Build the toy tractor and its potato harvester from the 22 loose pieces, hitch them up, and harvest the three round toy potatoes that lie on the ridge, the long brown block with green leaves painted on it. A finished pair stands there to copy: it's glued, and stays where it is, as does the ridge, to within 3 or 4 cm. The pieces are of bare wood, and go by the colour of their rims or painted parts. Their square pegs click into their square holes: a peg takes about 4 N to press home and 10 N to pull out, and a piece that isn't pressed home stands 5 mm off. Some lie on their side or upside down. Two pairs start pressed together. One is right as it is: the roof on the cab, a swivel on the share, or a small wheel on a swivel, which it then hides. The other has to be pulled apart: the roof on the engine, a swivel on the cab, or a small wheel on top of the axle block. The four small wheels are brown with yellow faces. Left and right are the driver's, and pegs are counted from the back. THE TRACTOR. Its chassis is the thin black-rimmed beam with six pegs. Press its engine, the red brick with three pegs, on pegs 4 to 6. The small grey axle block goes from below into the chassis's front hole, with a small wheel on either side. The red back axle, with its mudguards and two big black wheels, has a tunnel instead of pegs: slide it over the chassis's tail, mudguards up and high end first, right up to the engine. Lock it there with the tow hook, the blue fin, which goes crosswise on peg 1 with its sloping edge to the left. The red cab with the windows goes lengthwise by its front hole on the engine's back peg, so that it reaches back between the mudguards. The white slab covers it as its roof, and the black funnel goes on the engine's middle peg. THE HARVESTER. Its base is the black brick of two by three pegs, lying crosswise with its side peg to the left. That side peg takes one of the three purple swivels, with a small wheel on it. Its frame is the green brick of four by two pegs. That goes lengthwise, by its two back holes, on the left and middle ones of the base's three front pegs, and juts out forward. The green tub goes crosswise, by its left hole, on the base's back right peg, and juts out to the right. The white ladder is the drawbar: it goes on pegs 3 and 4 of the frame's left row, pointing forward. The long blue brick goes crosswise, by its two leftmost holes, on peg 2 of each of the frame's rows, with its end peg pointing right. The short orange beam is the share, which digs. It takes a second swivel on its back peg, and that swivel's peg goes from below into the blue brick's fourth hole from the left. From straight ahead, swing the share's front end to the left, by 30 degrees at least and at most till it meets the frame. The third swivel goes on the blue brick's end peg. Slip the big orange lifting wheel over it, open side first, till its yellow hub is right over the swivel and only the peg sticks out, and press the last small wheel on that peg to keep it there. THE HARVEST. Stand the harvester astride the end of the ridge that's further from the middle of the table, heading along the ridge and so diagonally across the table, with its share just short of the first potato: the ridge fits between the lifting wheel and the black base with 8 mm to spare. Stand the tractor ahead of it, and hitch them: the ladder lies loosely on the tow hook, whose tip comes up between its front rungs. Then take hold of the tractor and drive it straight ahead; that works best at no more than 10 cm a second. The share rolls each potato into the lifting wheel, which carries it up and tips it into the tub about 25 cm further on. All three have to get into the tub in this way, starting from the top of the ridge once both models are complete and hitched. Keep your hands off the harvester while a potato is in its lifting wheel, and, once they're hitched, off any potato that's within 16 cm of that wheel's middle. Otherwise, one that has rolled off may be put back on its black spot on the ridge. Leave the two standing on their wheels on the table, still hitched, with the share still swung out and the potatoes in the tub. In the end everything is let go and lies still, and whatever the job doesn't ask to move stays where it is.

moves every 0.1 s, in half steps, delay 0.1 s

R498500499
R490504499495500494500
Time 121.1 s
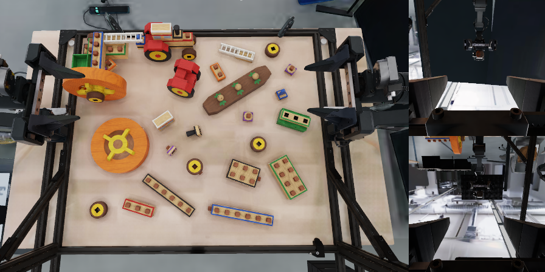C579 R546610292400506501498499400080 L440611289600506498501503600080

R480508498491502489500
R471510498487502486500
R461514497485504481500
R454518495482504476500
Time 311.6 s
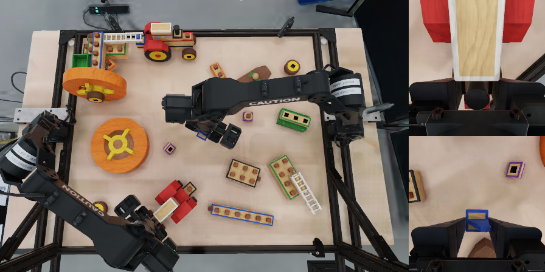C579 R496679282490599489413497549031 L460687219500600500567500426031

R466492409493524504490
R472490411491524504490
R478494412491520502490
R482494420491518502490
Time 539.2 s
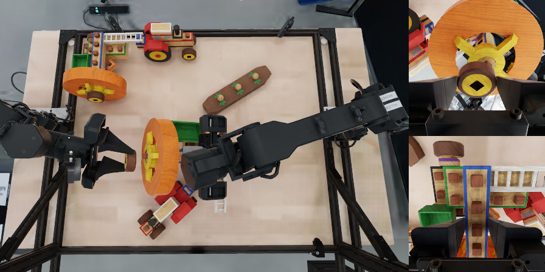C579 R495656264460591510498510401032 L456641261595526481532429563051

L506494508
L504496507499498496490
L506494508
L505494506499498496490
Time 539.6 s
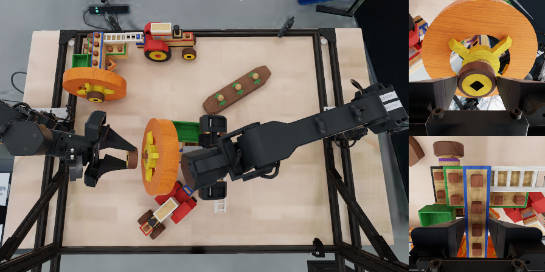C579 R495656264460591510498510401032 L457641262595524483530429564051

L503494503
L501496502
hold
hold
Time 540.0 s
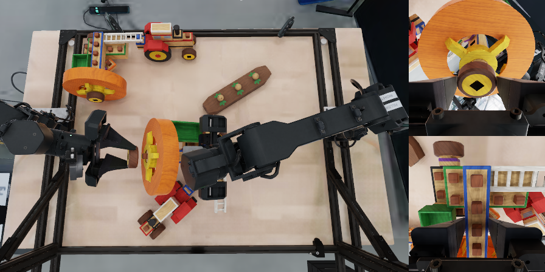C579 R495656264460591510498510401032 L458640263596523483528429564051

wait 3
L504498501498498499490
L508500500
L510502501498498501490
L510502503
L506500502498500501490
L506502502
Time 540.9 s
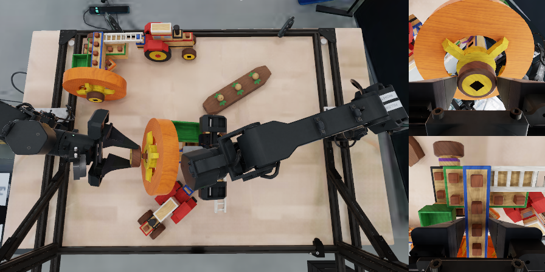C579 R495656264460591510498510401032 L459640263596523484528429565051

L508504500
L508502500
L506502500
L504504501
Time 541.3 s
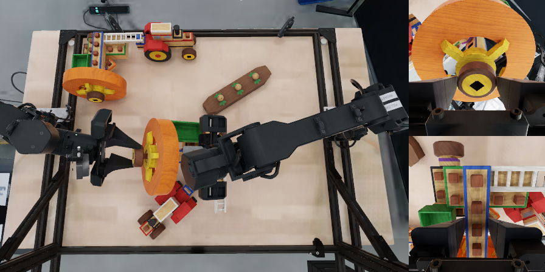C579 R495656264460591510498510401032 L461641263596523484528430566051

L504504501
hold
hold
hold
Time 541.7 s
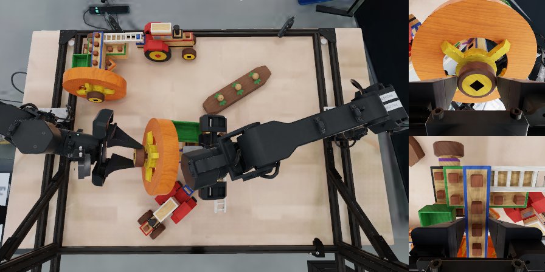C579 R495656265460591510498510401032 L461641263596523484528430566051

hold
R498498499 L502502501
R496494499499500504490 L506506500
R496494501 L506504500
R498496501 L508506502
R496490501 L508506502
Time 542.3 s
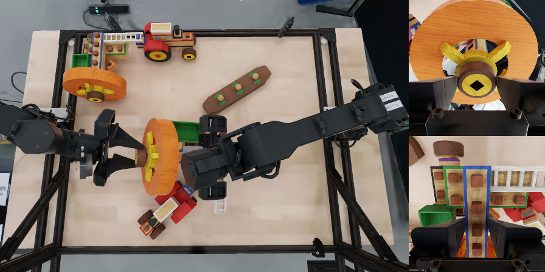C579 R495656264459591510498510400032 L462641263596523484528430566051

R496490499499500504490 L506506500
R496492499 L504504501
R496494501
R496494501
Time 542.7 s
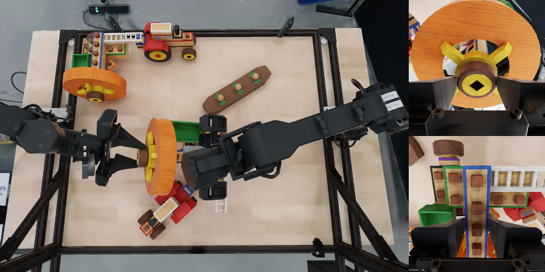C579 R495655264459591509499509400032 L463642263596523483528430566051

R496494501
R496494501
R496494501
R496494501
R496494501
R496494501
R498498499500502500490 L498500499
R502500501 L496498499
R504504501501500498490 L496494499
R504504501 L498496499
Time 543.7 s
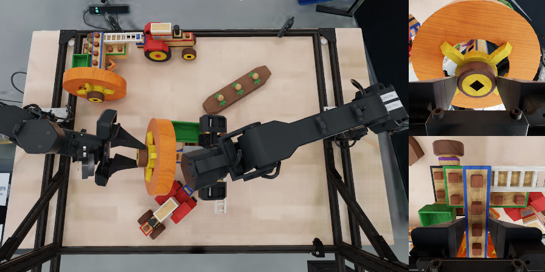C579 R494655264459591509498510400032 L463642263596523484528430566051

hold
L498496499
hold
hold
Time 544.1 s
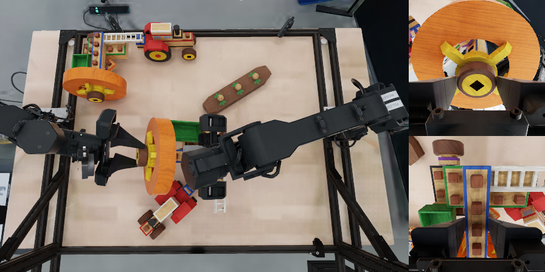C579 R494655265458590509498510400032 L462642264596524485528430566051

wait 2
L500498500499500498521
L500498500498500499521
L501498498500500500518
hold
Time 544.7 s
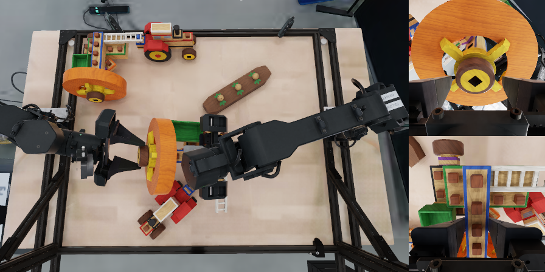C579 R495656265460591510498510401032 L462641263596523484528430566069

hold
hold
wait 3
L489498503
L476492505
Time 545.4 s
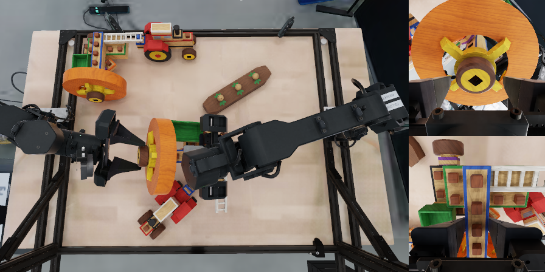C579 R495656265459591510498510400032 L462641263596523484528430566070

L471492506
L471492506
L472492504
L482494503
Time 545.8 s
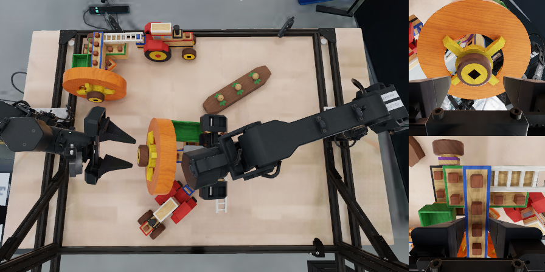C579 R495656265459591510498510400032 L457639264596523484528430566070

L466472517
L442448535
L434444539
L439456536
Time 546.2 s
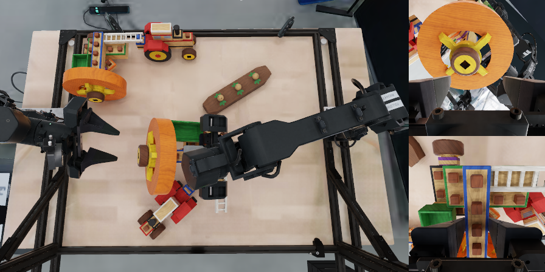C579 R495656265459591510498510400032 L448633269596523485528430566070

L467476520
L488492507
hold
hold
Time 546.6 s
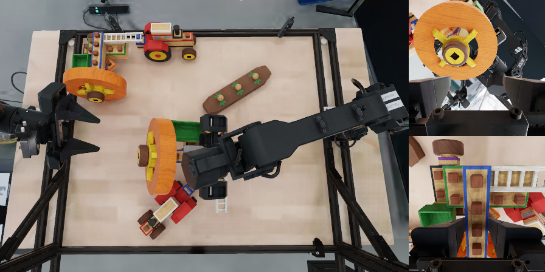C579 R495656265459591510498510400032 L442627273596521484526430567070

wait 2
R503500511501502498490
R510506545500510494490
R522510588496522491490
R539516624496534486490
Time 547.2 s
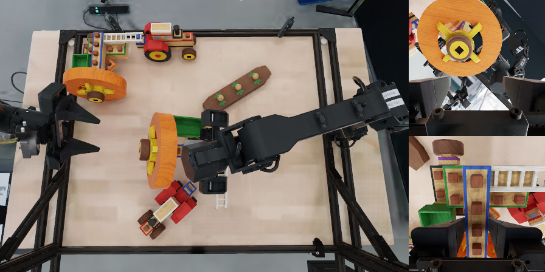C579 R497656273463592511492509401032 L442627272596522484527430567070

R561520647492542483490
R585524658489548482490
R607526661487552481490
R624528647485556481490
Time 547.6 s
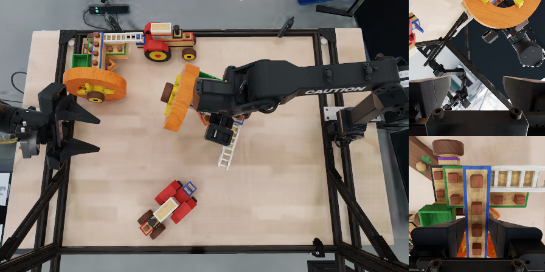C579 R509660300476596515465506406032 L442627272596522484527430567070

R636530625483558480490
R640528599480556484490
R637528573481552486490
R625526551482548489490
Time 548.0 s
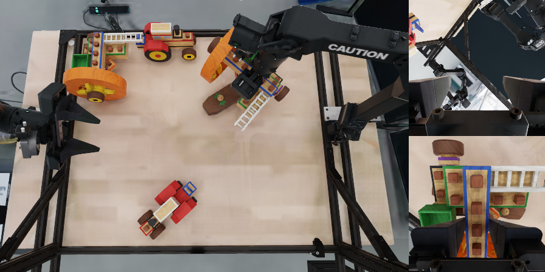C579 R540665326494599508429502430032 L442627272596522484527430567070

R602522530484540491490
R577516516487530494490
R544510505492518498490
R519504499496508499490
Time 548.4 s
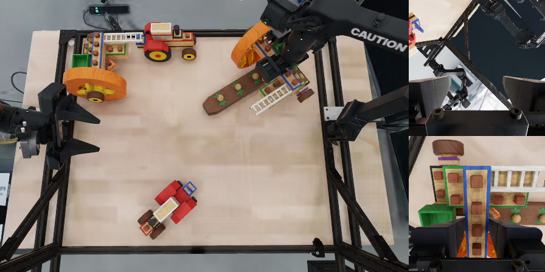C579 R555667330499600502416500446032 L442627272596522484527430567070

R505502497
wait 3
L502498501
L502498499497500503500
L506498495491498508500
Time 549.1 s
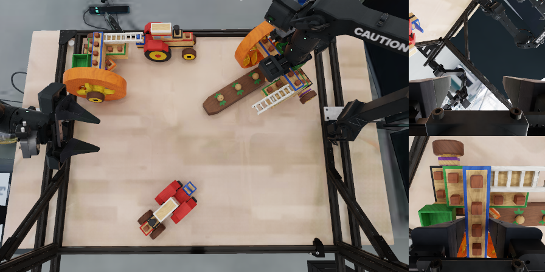C579 R556668330500600501415500448032 L442627273596522484527430567070

L509498490488498511500
L512500489486496513500
L514500487483496516500
L515502484480494519500
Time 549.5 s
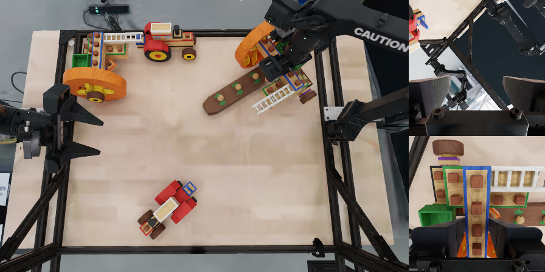C579 R556668330500600501415500448032 L444627271595528484531438573070

L518502482477492522500
L519502477476490524500
L522502475476488524500
L525506472474486526500
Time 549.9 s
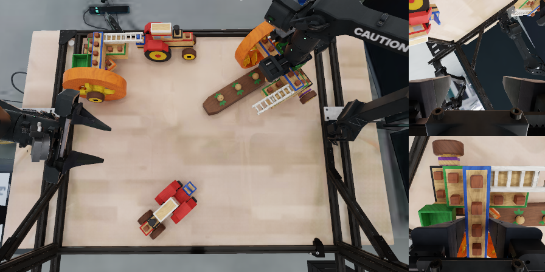C579 R556668330500600501415500448032 L447627267590540484534456583070

L525510470473482528500
L527510466473480529500
L527512464475478530500
L528518462476474531500
